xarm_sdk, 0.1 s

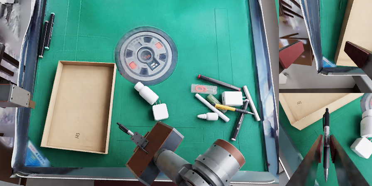R 373 53 74, 32 44 -84, 81 -59 0, 12. L 467 424 111, 0 1 -100, 0 -100 -1, 84. Camera 350 26 763, 24 3 -97, 2 -100 -2
right.set_servo_cartesian([373.4, 53.1, 74.3, -180.0, -32.7, 54.1])
right.set_gripper_position(125)
left.set_servo_cartesian([466.6, 424.0, 110.6, -179.6, 0.1, -0.3])
left.set_gripper_position(850)

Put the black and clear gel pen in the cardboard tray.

right.set_servo_cartesian([373.0, 122.2, 75.5, -179.8, -32.7, 61.0])
right.set_gripper_position(0)
left.set_servo_cartesian([466.7, 424.0, 110.9, -179.6, 0.1, -0.3])
